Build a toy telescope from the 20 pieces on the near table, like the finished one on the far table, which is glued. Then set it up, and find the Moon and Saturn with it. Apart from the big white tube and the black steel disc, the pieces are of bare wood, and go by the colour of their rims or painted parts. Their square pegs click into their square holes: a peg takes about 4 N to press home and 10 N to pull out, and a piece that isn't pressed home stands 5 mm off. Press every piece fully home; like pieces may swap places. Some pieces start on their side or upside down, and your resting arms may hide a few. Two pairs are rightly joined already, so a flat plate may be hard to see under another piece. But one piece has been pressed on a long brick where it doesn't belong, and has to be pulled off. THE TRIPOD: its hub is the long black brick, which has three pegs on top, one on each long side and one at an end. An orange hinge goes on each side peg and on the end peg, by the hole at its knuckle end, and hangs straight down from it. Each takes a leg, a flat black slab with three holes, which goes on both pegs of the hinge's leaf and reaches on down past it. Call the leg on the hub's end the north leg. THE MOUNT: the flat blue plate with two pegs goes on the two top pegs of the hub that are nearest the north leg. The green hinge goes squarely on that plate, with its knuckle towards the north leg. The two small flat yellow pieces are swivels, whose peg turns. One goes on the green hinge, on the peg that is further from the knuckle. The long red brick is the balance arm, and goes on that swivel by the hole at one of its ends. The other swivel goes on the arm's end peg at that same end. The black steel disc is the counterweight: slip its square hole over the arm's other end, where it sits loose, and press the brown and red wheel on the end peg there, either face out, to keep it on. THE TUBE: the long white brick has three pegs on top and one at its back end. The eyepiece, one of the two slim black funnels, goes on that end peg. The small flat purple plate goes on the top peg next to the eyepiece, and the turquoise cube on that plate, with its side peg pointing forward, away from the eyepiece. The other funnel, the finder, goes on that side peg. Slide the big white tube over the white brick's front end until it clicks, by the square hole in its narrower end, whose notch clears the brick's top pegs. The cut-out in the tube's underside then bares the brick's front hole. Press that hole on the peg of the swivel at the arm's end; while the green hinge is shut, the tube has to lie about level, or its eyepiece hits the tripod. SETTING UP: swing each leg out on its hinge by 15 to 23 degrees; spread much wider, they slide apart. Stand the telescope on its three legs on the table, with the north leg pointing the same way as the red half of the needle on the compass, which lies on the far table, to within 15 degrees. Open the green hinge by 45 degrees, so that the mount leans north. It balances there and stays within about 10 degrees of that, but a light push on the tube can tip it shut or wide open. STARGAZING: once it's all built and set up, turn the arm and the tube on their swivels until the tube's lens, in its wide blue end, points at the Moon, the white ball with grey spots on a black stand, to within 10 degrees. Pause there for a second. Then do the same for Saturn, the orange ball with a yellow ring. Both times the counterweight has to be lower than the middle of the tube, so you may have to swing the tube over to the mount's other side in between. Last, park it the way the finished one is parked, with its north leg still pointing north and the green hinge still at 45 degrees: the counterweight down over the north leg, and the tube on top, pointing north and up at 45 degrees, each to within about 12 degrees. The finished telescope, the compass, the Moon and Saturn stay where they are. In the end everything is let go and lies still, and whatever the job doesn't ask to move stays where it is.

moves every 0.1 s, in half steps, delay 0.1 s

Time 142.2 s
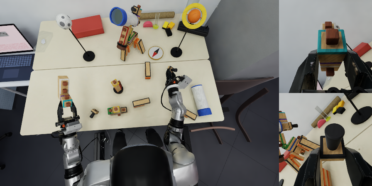C574 R535646325493512599571570497031e537652238 L427616278497461592568567530031e437640193

R414424425533446524490 L622484495541522558490
R415424417531446526490 L628490497539524558490
R417426405528446528490 L634500504537524558490
R420426397526446530490 L638504506537524558490e516536561
R428428392524446529490 L640512512535522556490e522536569
